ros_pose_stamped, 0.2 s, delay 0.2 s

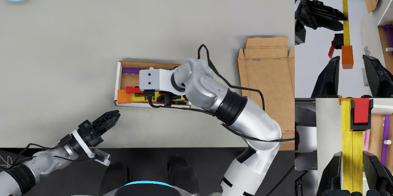R 288 -17 201, -1 41 -91, 100 4 1, 26. L 234 91 187, 63 -77 0, 1 1 -100, 31. Camera 60 6 938, 28 1 -96, 3 -100 0
right_pose: {position: {x: 0.2878, y: -0.0170, z: 0.2008}, orientation: {x: -0.677, y: -0.706, z: -0.146, w: 0.147}}
right_gripper: {position: 0.0256}
left_pose: {position: {x: 0.2343, y: 0.0911, z: 0.1870}, orientation: {x: -0.234, y: 0.668, z: -0.664, w: 0.241}}
left_gripper: {position: 0.0306}

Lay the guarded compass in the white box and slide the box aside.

right_pose: {position: {x: 0.3066, y: -0.0464, z: 0.1665}, orientation: {x: -0.677, y: -0.707, z: -0.146, w: 0.146}}
right_gripper: {position: 0.0000}
left_pose: {position: {x: 0.2395, y: 0.0882, z: 0.1777}, orientation: {x: -0.294, y: 0.688, z: -0.638, w: 0.184}}
left_gripper: {position: 0.0184}
